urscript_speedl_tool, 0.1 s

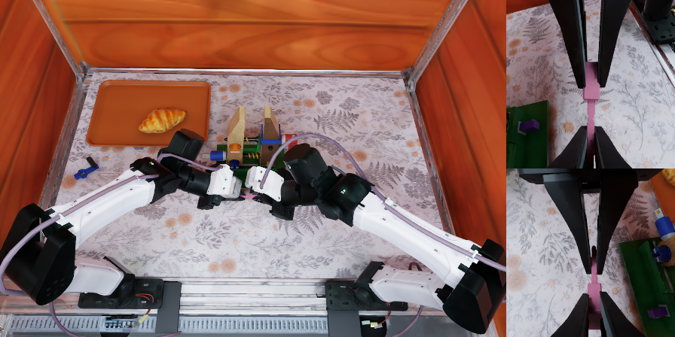R 32 762 337, -69 69 22, 18 -13 97, 9. L -10 786 348, 84 53 -8, -18 15 -97, 4. Camera 957, 2 88 48, 100 -3 0

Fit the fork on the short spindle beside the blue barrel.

speedl(in_tool([0.000, 0.000, 0.000, 0.00, 0.00, 0.00]), a=5) # right
rq_move(255) # right
speedl(in_tool([0.000, 0.000, 0.000, 0.00, 0.00, 0.00]), a=5) # left
rq_move(208) # left
